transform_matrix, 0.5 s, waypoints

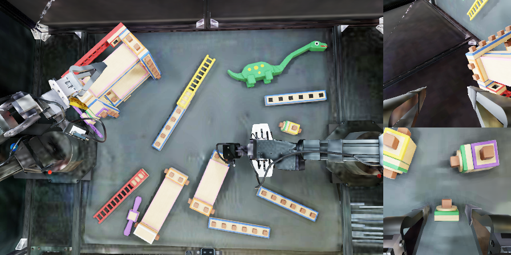R 8 -184 16, 1 -25 -97, -100 -4 0, 53. L 186 249 296, 59 -71 -39, 8 53 -84, 53. Camera -6 5 862, 10 6 -99, 0 -100 -6
right matrix: 0.036 -0.999 0.013 0.008 -0.967 -0.038 -0.250 -0.184 0.251 -0.003 -0.968 0.016; gripper: 0.053
left matrix: -0.805 0.081 0.588 0.186 -0.464 0.533 -0.708 0.249 -0.371 -0.842 -0.391 0.296; gripper: 0.053

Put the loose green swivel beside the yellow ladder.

right matrix: 0.036 -0.999 0.013 0.008 -0.965 -0.038 -0.259 -0.185 0.260 -0.003 -0.966 0.014; gripper: 0.000
left matrix: -0.804 0.082 0.588 0.186 -0.463 0.533 -0.708 0.249 -0.371 -0.842 -0.391 0.296; gripper: 0.054
